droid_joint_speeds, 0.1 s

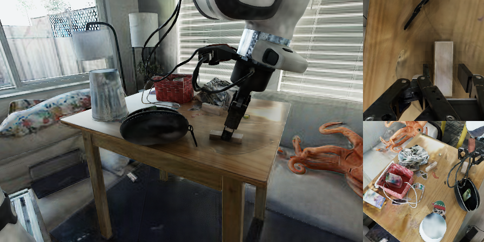R joints -8 7 -19 -119 12 113 31, 469 -195 23, -13 24 -96, 90 45 -1, 44. Camera 97 -441 231, 62 68 -38, 73 -68 -2

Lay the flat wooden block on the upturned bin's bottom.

[-0.01, -0.01, 0.02, -0.02, -0.01, 0.01, 0.00, 0.49]
